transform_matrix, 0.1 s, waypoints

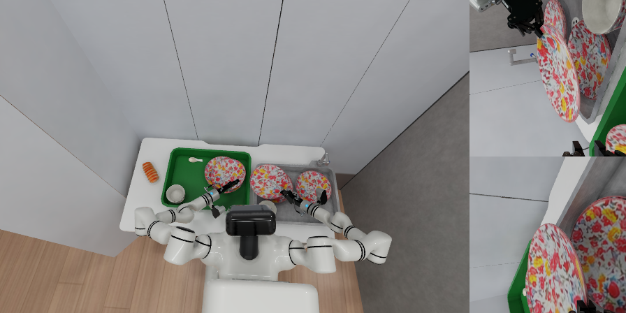R 337 -185 147, 58 66 -47, -32 -34 -88, 2. L 374 66 171, 63 -72 -28, -5 32 -95, 19. Camera -120 48 1435, 46 3 -89, 6 -100 0
right matrix: 0.748 -0.321 0.581 0.337 -0.664 -0.344 0.664 -0.185 -0.013 -0.882 -0.470 0.147; gripper: 0.002
left matrix: -0.774 -0.052 0.631 0.374 -0.611 0.322 -0.723 0.066 -0.166 -0.945 -0.281 0.171; gripper: 0.019

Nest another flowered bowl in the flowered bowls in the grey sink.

right matrix: 0.687 -0.365 0.629 0.337 -0.727 -0.340 0.597 -0.216 -0.004 -0.867 -0.499 0.120; gripper: 0.000
left matrix: -0.646 -0.194 0.738 0.360 -0.763 0.190 -0.618 0.104 -0.020 -0.963 -0.270 0.158; gripper: 0.018
